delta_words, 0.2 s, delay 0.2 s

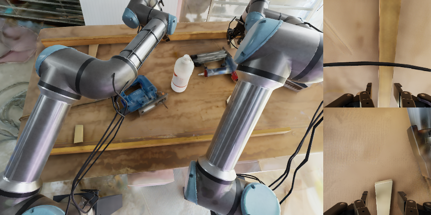R 448 747 753, 0 100 10, -100 0 -3, 53. L 65 732 764, 43 90 4, -11 1 99, 40. Camera 768, 4 91 41, 100 -5 0

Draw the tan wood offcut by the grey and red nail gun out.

R left 1 down 2 near 1 close 40 L up 9 close 40
